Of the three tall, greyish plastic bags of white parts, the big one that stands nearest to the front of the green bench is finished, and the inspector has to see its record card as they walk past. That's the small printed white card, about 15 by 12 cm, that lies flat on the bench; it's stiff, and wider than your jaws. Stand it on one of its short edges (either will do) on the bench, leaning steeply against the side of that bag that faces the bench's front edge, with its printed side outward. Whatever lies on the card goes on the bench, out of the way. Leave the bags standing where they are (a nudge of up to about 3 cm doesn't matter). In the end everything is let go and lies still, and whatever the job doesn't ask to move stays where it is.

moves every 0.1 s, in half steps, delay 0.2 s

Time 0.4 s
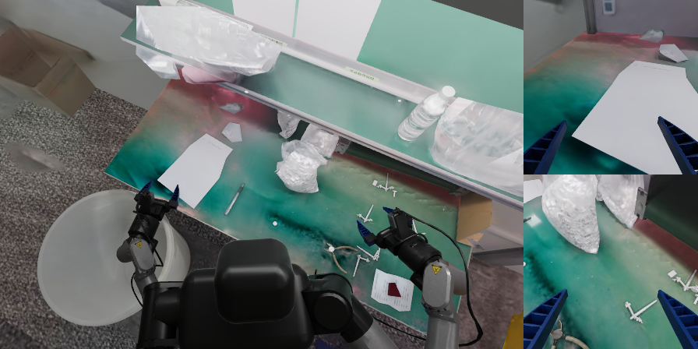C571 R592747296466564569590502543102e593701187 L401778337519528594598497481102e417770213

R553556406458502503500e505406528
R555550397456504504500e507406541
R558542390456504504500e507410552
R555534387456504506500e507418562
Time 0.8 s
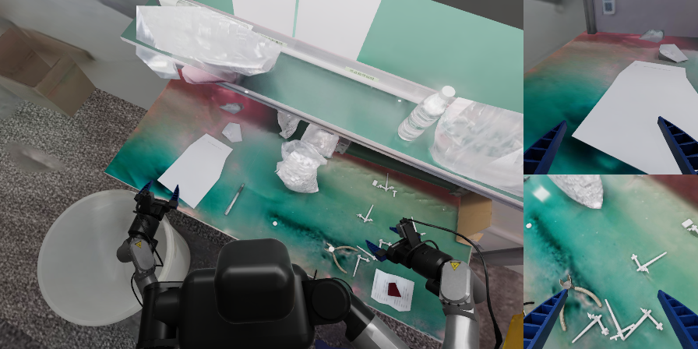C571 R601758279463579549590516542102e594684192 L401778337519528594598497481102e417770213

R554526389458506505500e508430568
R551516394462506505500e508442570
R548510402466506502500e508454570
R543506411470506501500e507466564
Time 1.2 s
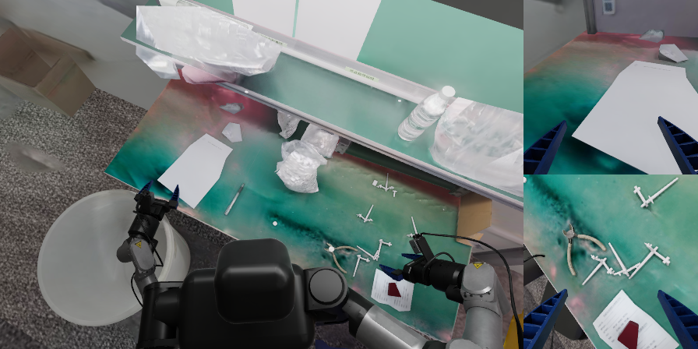C571 R611763258461588527589530533102e596668204 L401778337519528594598497481102e417770213

R535502423474506501500e508478556
R529500436480506499500e508486545
R522498452486504500500e506492535
R513498467490502500500e506498521
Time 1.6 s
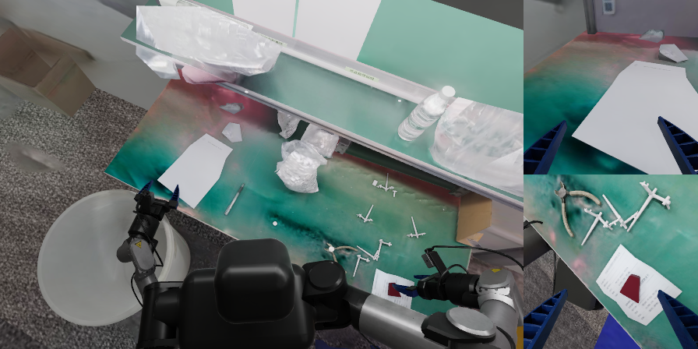C571 R619764242460591512590536524102e597662216 L401778337519528594598497481102e417770213

R505500485e501500508
hold
hold
hold
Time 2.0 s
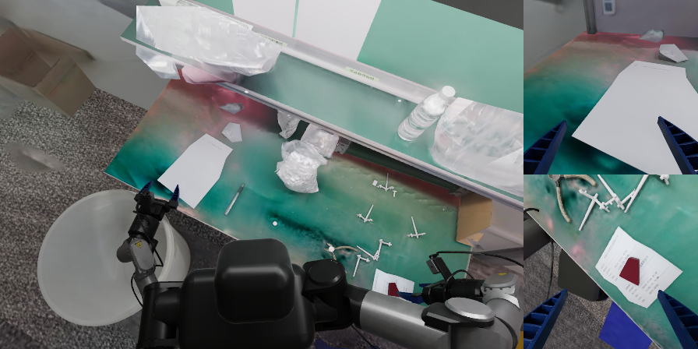C571 R622764237461592507591537521102e598661219 L401778337519528594598497481102e417770213

hold
R500510498504484497500
R500520498509468494500
R496524503511464494494
R496522503511466494494e500518464
R498522502511466494493e501522459
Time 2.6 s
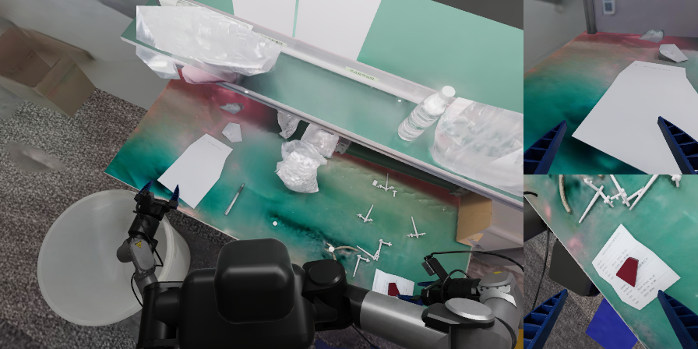C571 R622767236462593504587534536101e598662218 L401778337519528594598497481102e417770213

R496522511515464495500
R497524507513464494495
R497524505511466494500
R496524503511464494495
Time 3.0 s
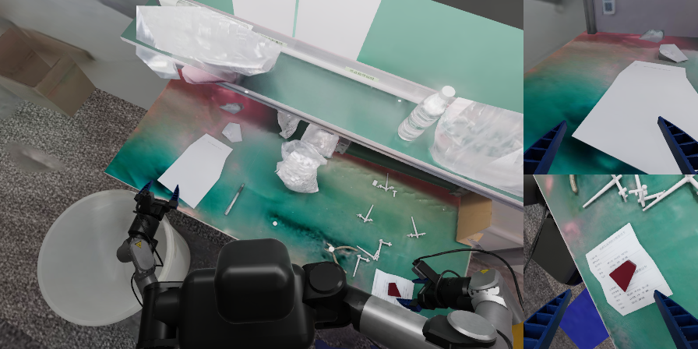C571 R622771236466594502575526561093e598664213 L401778337519528594598497481102e417770213

R498522502511466494500
R498512502508482497500
R498512502506484497500
R498516502507476495500
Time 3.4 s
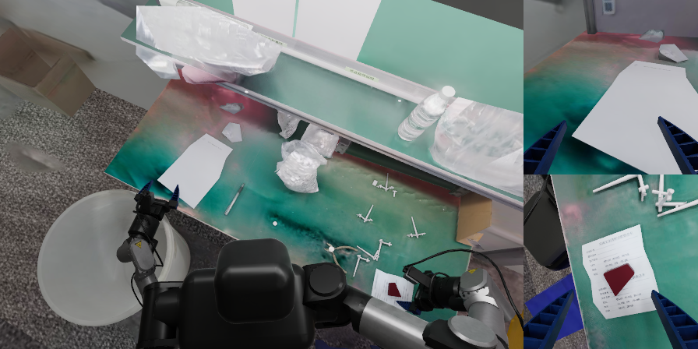C571 R621776236470595501559518579087e598666211 L401778337519528594598497481102e417770213

R496514503508478497500
R498512502508480497493
R500514502507480495493
R498514502506482497500
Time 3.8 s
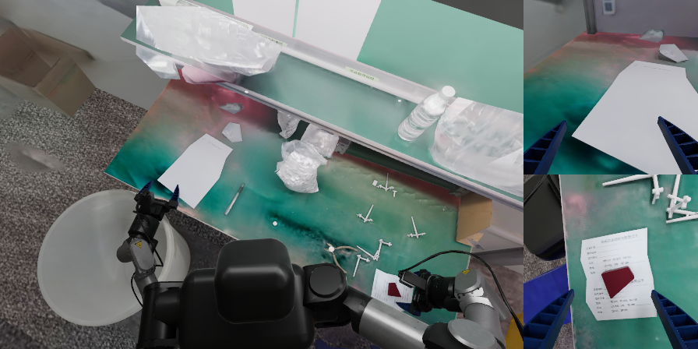C571 R621778236472596500546513588086e598666209 L401778337519528594598497481102e417770213

R496510503506484497500
R499510504506486497500
R498510502506486499500
R498508502504488497500
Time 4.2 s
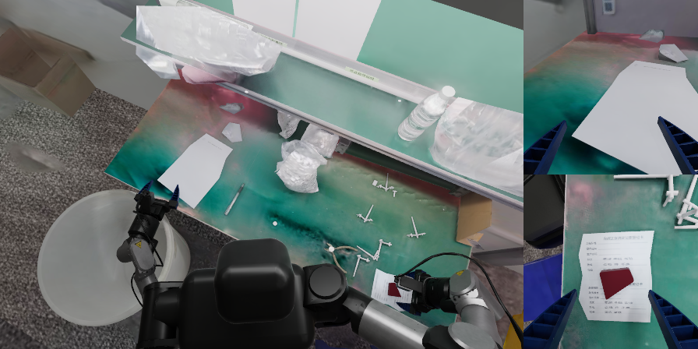C571 R621781236475597500535509593081e597667208 L401778337519528594598497481102e417770213

R500508502504490497500
R498506502504490497500e498508488
R500506502504490497500
R497504507504494499500
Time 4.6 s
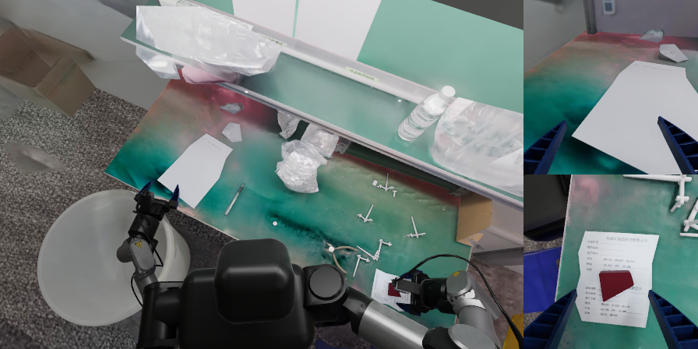C571 R621783235476597500526506596081e597668207 L401778337519528594598497481102e417770213

R499506504504494499494
R500506502504490499494
R500506502504490497500
R500508502504490497500
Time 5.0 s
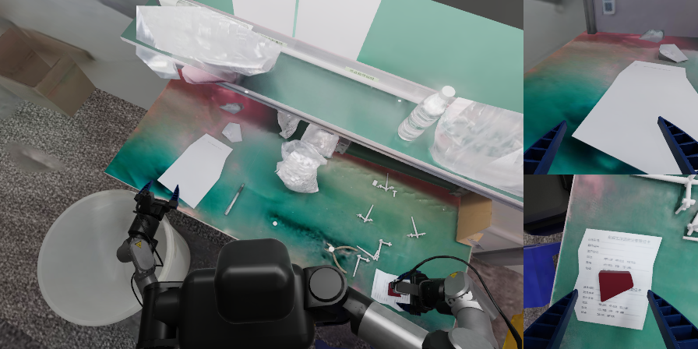C571 R621784236477597501520504598077e597669205 L401778337519528594598497481102e417770213

R498508502504490499500
R498506502504490497500
R500506502506490497500
R498504502504494499500
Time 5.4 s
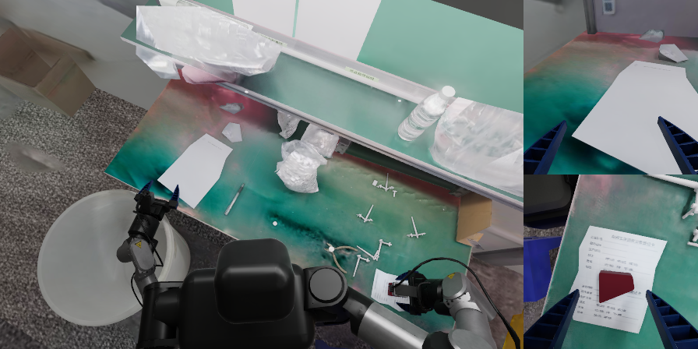C571 R621785235478598501513502599075e597670205 L401778337519528594598497481102e417770213

hold
R501500504
hold
hold
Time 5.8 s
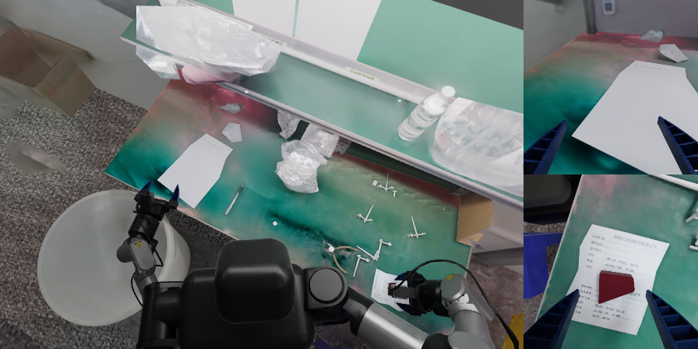C571 R621786235479598502509500600075e597670204 L401778337519528594598497481102e417770213

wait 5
R498512502500500500494
R499524504500500500494
R496528503498500500495
R498524502
R498514500
R500514498500500500495
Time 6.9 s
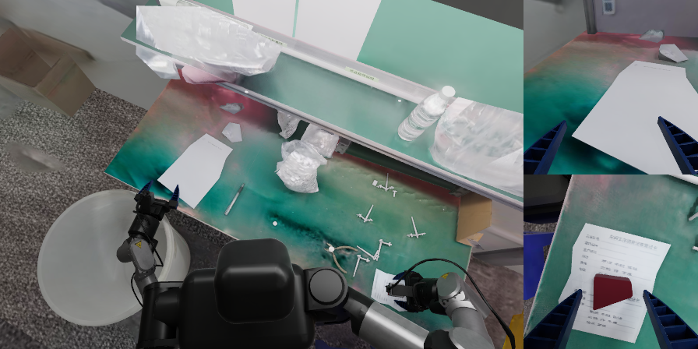C571 R621790237480598502509500600068e599672205 L401778337519528594598497481102e417770213

R500518498
R500514498
R500508498500500500492
R502508498500500500494
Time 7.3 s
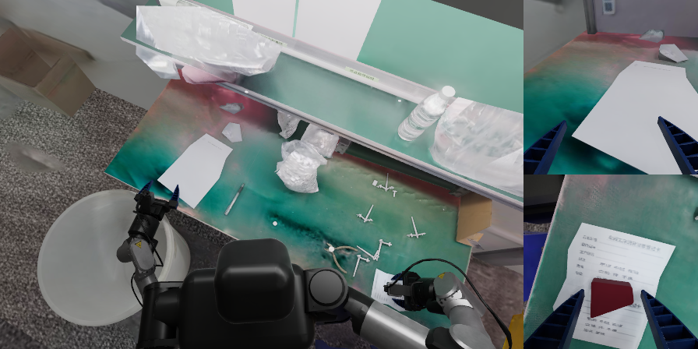C571 R621793237480598502509500600064e600673206 L401778337519528594598497481102e417770213

R500506498500500500488
R500502498500500500488
R500500498498500502488
R500500498498500502488
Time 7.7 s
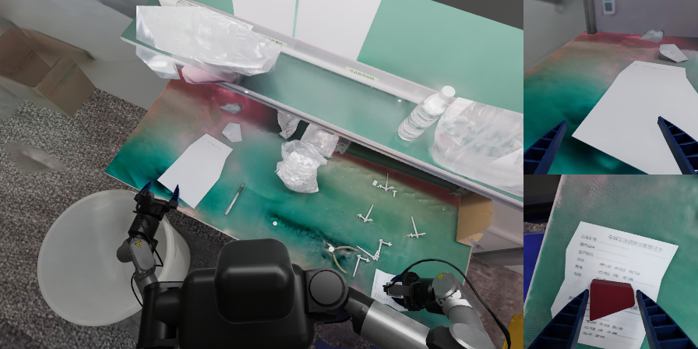C571 R621794237480598502509499600051e600674207 L401778337519528594598497481102e417770213

R500500498500500500494
R498500498500500500494
R500488498500500500494
R504476499500500500504
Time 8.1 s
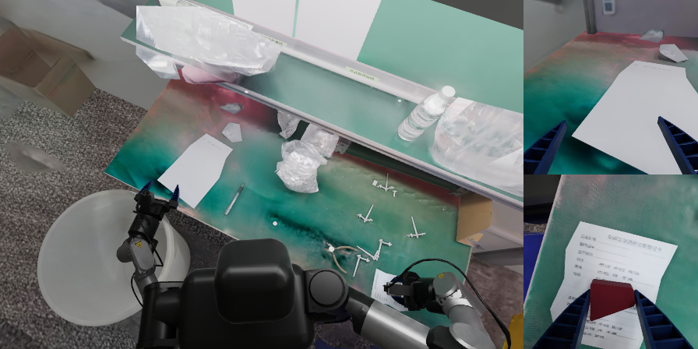C571 R621794237479598502509500600048e600674207 L401778337519528594598497481102e417770213

R504472499
R504472501
R502474500
R500484498
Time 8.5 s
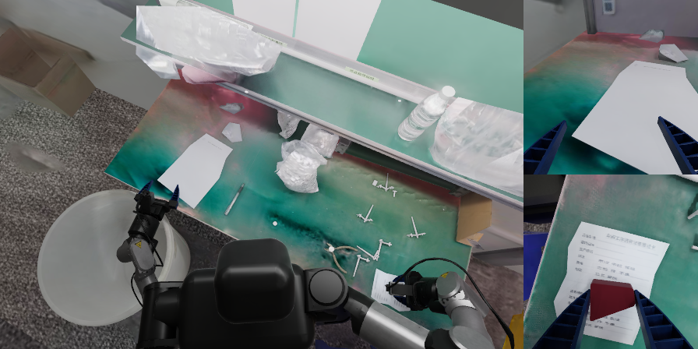C571 R621790238479598503509499600048e599672206 L401778337519528594598497481102e417770213

R500494498
hold
hold
hold
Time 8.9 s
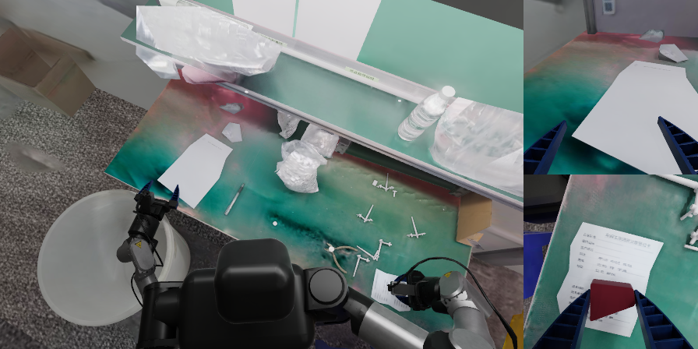C571 R622787238479598503509499600048e598671205 L401778337519528594598497481102e417770213

hold
R507500507498502500500
R513502516498504500500
R518502523500504500500
R519502525502504500500
R519502525500504500500
R516502524500504500500
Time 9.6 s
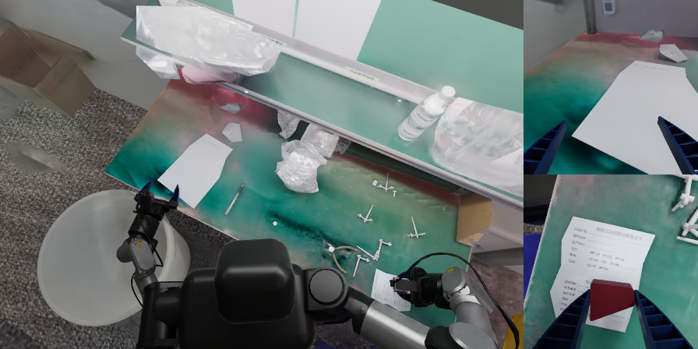C571 R624787241479598502512500599048e600672208 L401778337519528594598497481102e417770213

R517502526500504500500
R513502518
R513502518500504500500
R516502522
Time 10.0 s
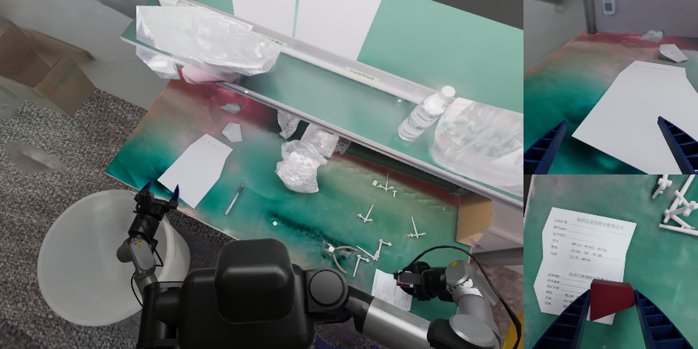C571 R628787246480598503515500599048e603674212 L401778337519528594598497481102e417770213

R517502526500504500500
R516502524
R516502522500504500500
R516502522500506500500
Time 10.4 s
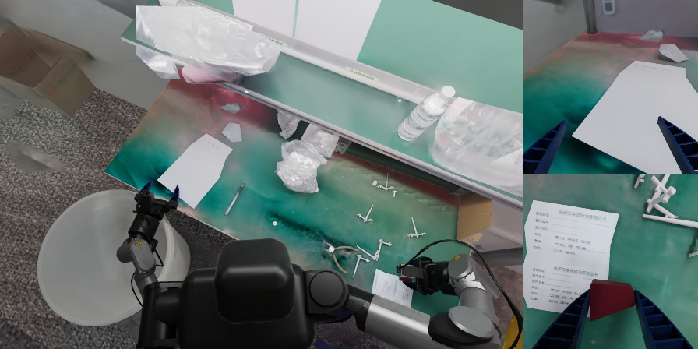C571 R631788250480598503518500598048e605675215 L401778337519528594598497481102e417770213

R516502522
R516502520500502500500
R511506516
R508510513
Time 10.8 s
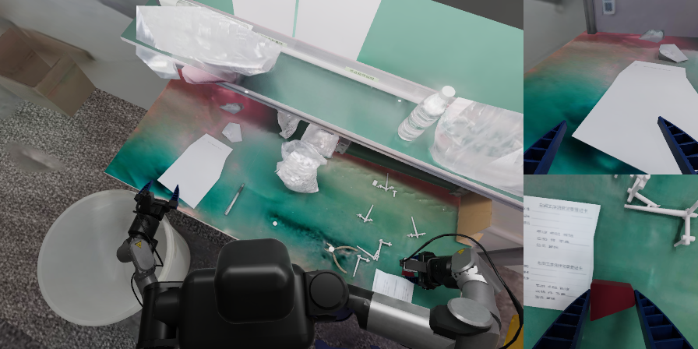C571 R635788254480598504521500598048e606677219 L401778337519528594598497481102e417770213

R508512511500502500500
R510510510
R508508511
R508508511
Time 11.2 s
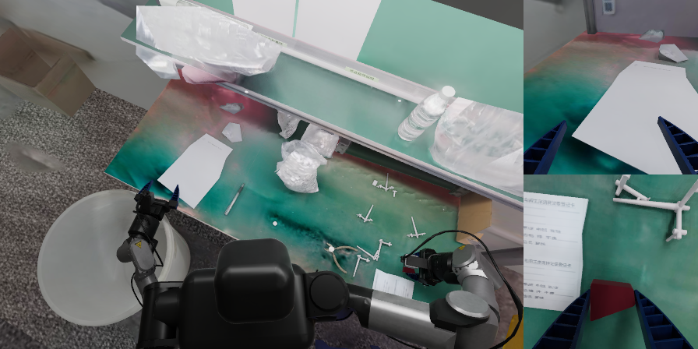C571 R636790257480598504522500598048e608678223 L401778337519528594598497481102e417770213

R508508509
R505506507
R505506507
R505506507
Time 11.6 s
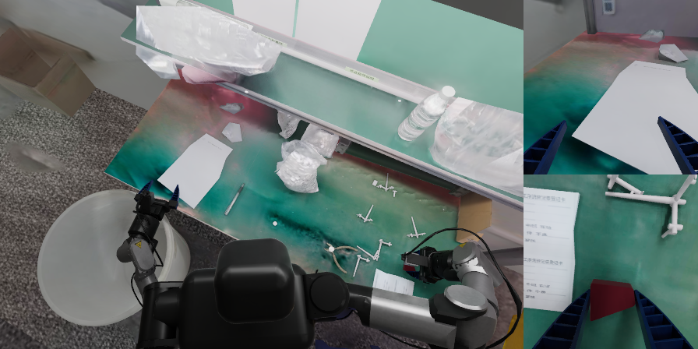C571 R638791258480598504522501597048e609680225 L401778337519528594598497481102e417770213

R505504505
R505504505
R505506507502502500500
R503504506
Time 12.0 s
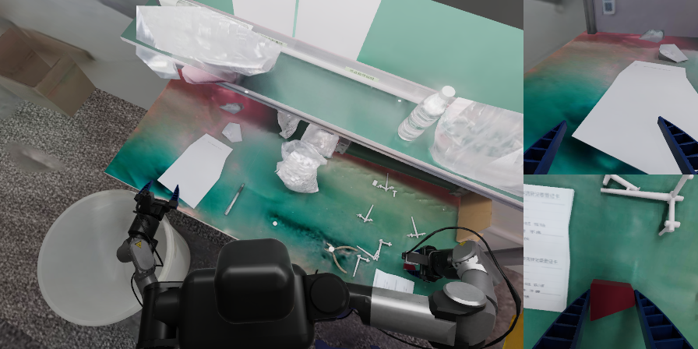C571 R639792260480598504522500597048e609680227 L401778337519528594598497481102e417770213

R502504502
R500506502
R500508502
R500508502
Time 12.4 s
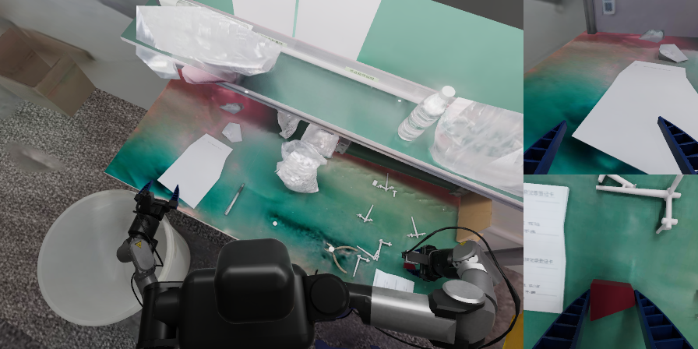C571 R639793260480598505523500597048e609681228 L401778337519528594598497481102e417770213

R500506502
R500506502
R500508502
R502506500
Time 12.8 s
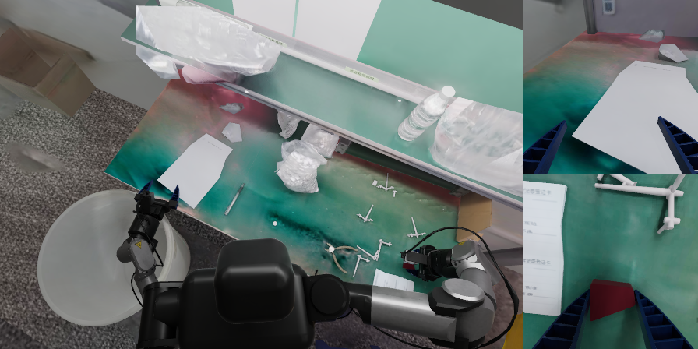C571 R639794260480598505523500597048e609681229 L401778337519528594598497481102e417770213

hold
hold
hold
hold
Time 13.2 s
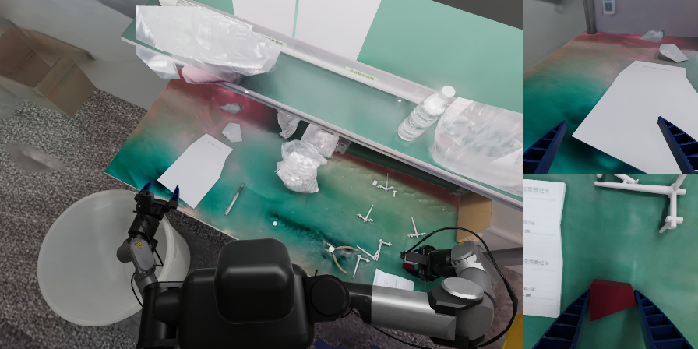C571 R639795260480598505523500597048e610682229 L401778337519528594598497481102e417770213

R500500502500498500516
R500500502500500500516
R500500500500500500510
hold
hold
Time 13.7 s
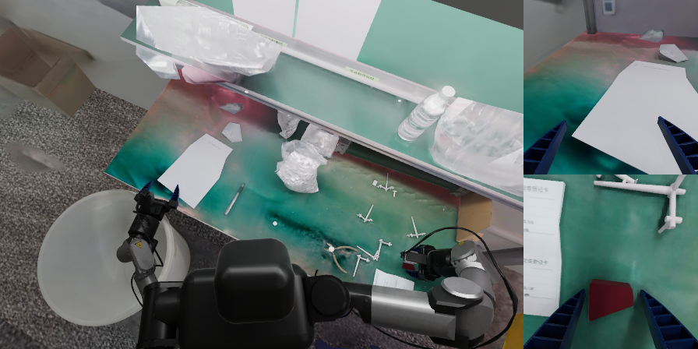C571 R639795260480598505523500597062e610682229 L401778337519528594598497481102e417770213

hold
R498488498
R495476497
R493472495
R493472493
R495478495
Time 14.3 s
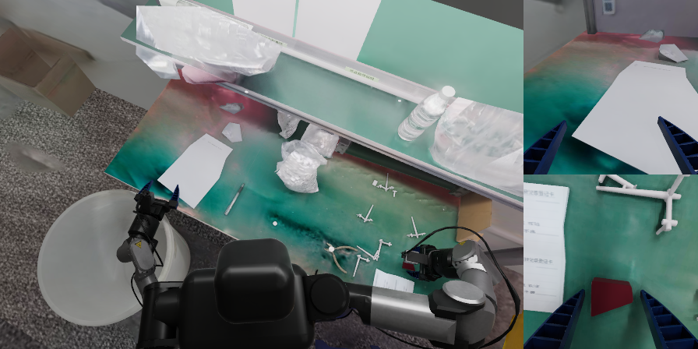C571 R639792260480598505523500597063e609680227 L401778337519528594598497481102e417770213

R488488490500502500500
R479494485
R477496482500502500500
R477496484500504500500
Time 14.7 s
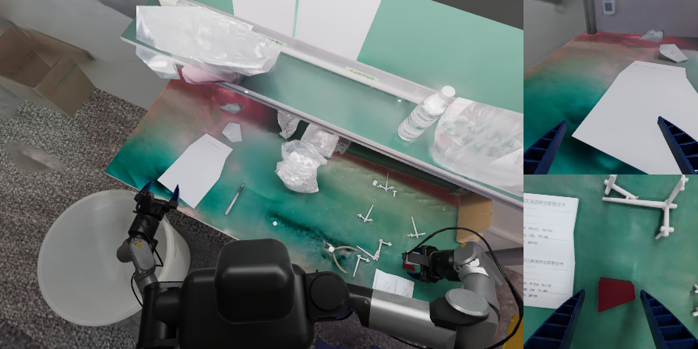C571 R637788259480598505523500597063e608678223 L401778337519528594598497481102e417770213

R477496482
R475496482
R475498482500502500500
R475500484
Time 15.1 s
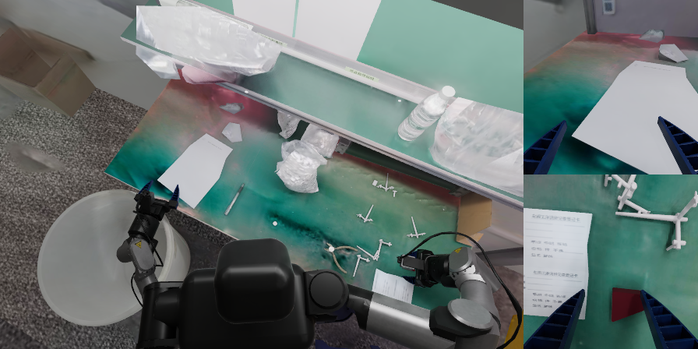C571 R632787255480598506525500597063e606676218 L401778337519528594598497481102e417770213

R475502484498502500500
R475500484
R475500484500502500500
R475500484
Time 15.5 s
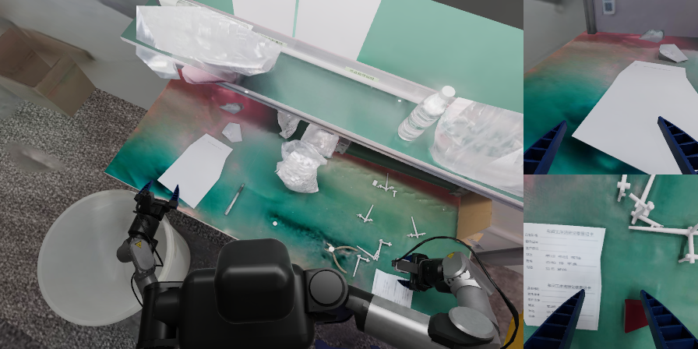C571 R627788252480598505526500596063e603673214 L401778337519528594598497481102e417770213

R475500486500504500500
R476500490
R474502490
R472502491
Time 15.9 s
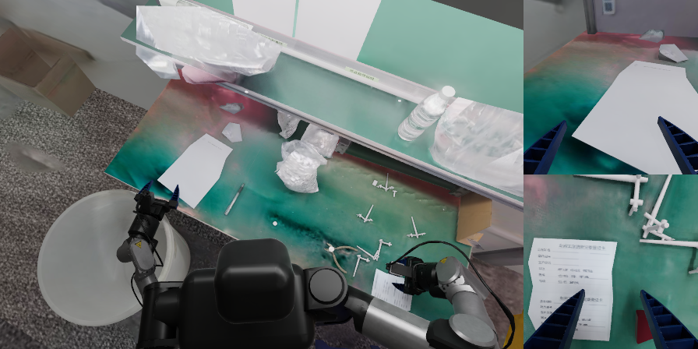C571 R622788250480598506528500596063e601671211 L401778337519528594598497481102e417770213

R472502491500502500500
R472502491
R474502490
R476502492500502500500
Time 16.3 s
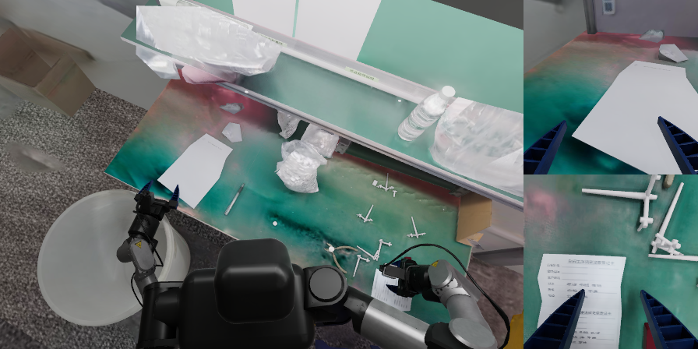C571 R616788248480598506529500596063e599669209 L401778337519528594598497481102e417770213

R485500495
R487500496498502500495
R486502498498502500495
R481502497
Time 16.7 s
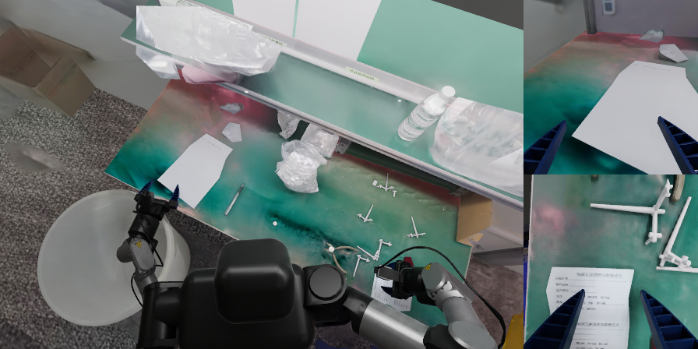C571 R612789247480598507530500595062e598668208 L401778337519528594598497481102e417770213

R483502497
R487502496
R487502496
R487500498
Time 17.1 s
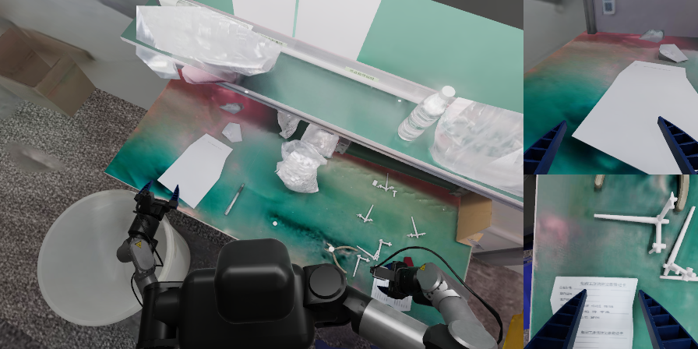C571 R609789247480598506531500595058e598667209 L401778337519528594598497481102e417770213

R489500498
R491500497
R493500497
R493500497500502500500
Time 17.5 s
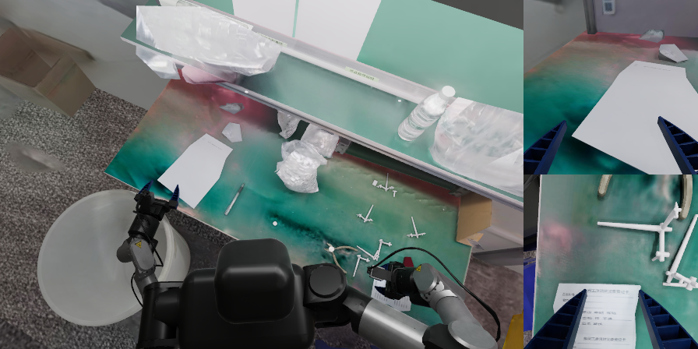C571 R606790246480598506531500595058e597666209 L401778337519528594598497481102e417770213

R494500499
R493500497
R493500497
R494500499
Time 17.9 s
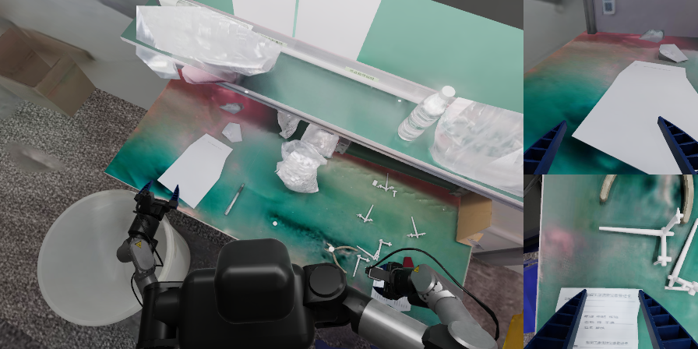C571 R605790246480598506531500595058e597666209 L401778337519528594598497481102e417770213

R494500499
R494502499
R493502497
R493500497
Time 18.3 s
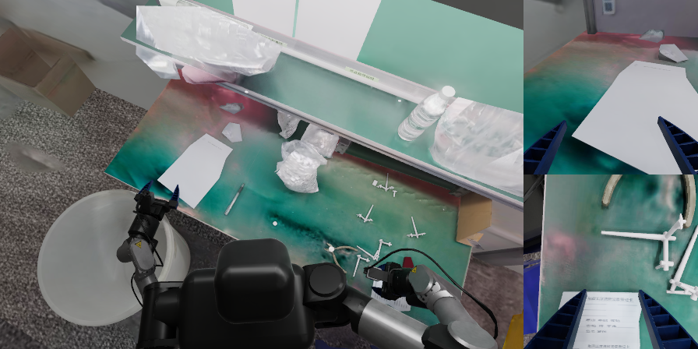C571 R603790246480598506531500595058e597665209 L401778337519528594598497481102e417770213

R493500497
R496500499
hold
Re496502490
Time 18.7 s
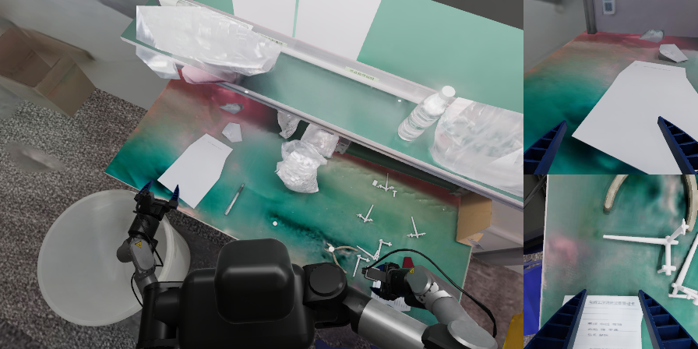C571 R602790246480598506531500595058e596665209 L401778337519528594598497481102e417770213

Re496502490
hold
hold
hold
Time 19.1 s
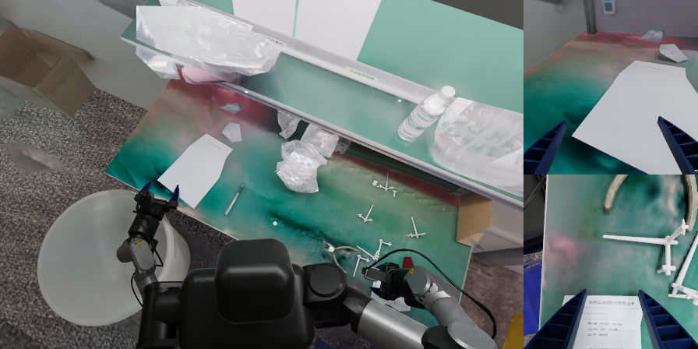C571 R602790246480598506531500595058e596665208 L401778337519528594598497481102e417770213

R498512498
R498524498500502500500
R498526498
R500518498
R500514500
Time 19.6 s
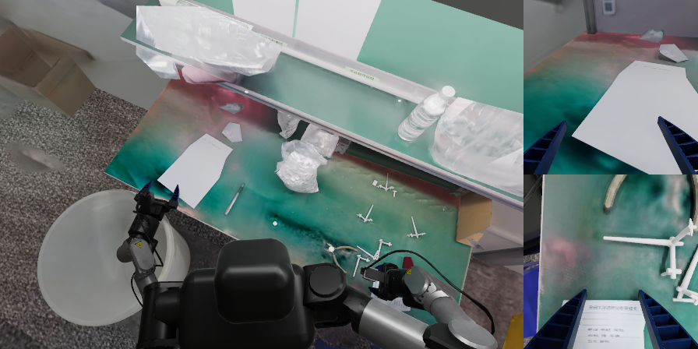C571 R602793246480598507532500595058e598666209 L401778337519528594598497481102e417770213

R510508500
R518504497
R522502498500508500500
R526502498500512498500
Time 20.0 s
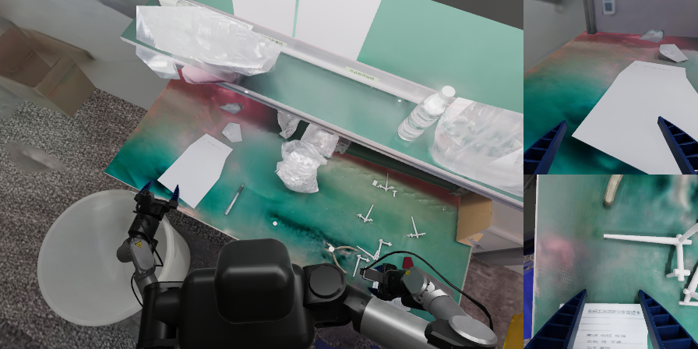C571 R602795245480598506532500595058e599668210 L401778337519528594598497481102e417770213

R528500495500514498500
R530500495500516498500
R534502496500516498500
R526502498500516498500
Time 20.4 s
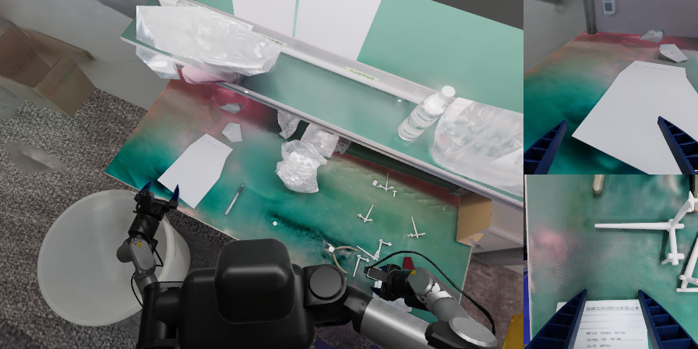C571 R606795245480598508539500592057e599669210 L401778337519528594598497481102e417770213

R500500500500500500500
R500500500500500500500
hold
R504500501
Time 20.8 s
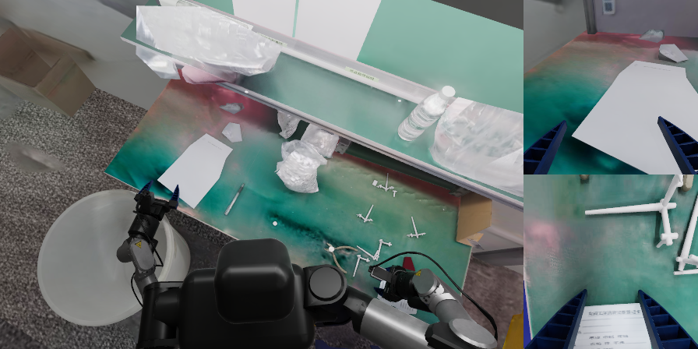C571 R608795245480598509545501590057e599669209 L401778337519528594598497481102e417770213

hold
hold
R506498499500490498500
R508496497501480496500
R513498496502486498500
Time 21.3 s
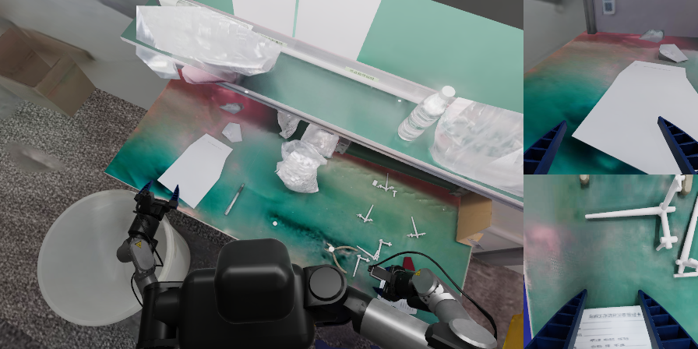C571 R608795245480598509544501590057e599669209 L401778337519528594598497481102e417770213

R517500495500498500500
R522500496500508500500
R520500499500512500500
R524500498500514498500
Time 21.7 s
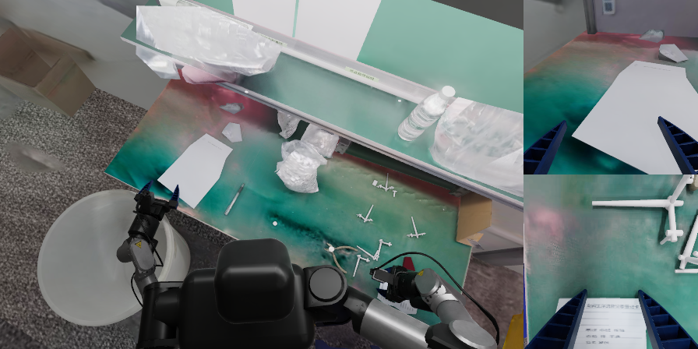C571 R610795244481598508538500592057e599670208 L401778337519528594598497481102e417770213

R524500496500514500500
R524500496500514500500
R526500496500514498500
R526500496500514498500
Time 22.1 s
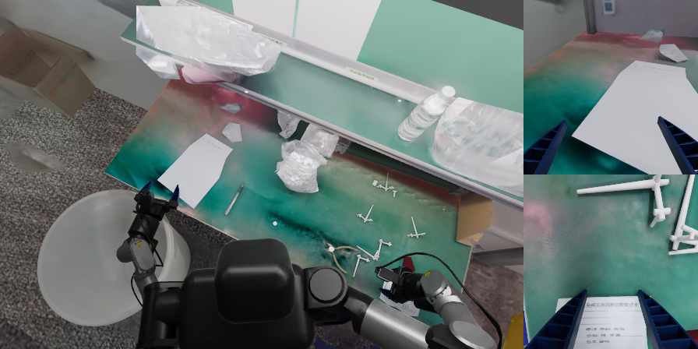C571 R614795244481598510547500588057e600671208 L401778337519528594598497481102e417770213

R522500496500514500500
R523500494500514500500
R521500494500514500500
R521500494500514500500
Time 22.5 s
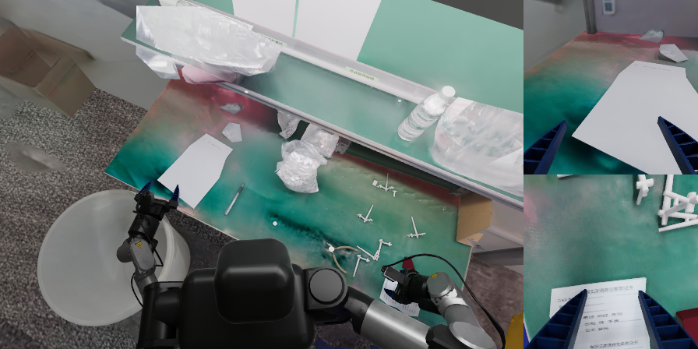C571 R619795243483598511556500583057e600672207 L401778337519528594598497481102e417770213

R521500492500514500500
R521500492500514500500
R521500492500514500500
R523500492500514498500
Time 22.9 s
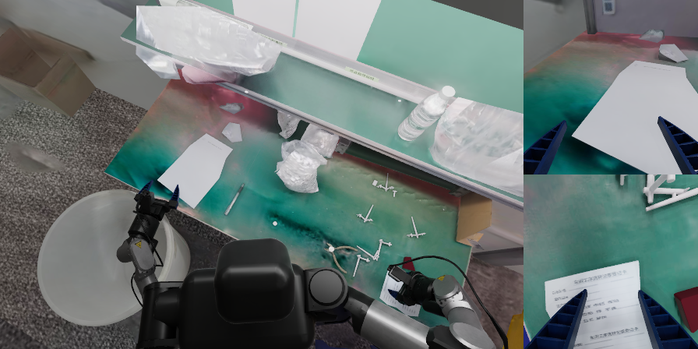C571 R623795241484598513564500577057e600673207 L401778337519528594598497481102e417770213

R521500490500514498500
R521500490502514500500
R521500490502516500500
R522500488500514500500
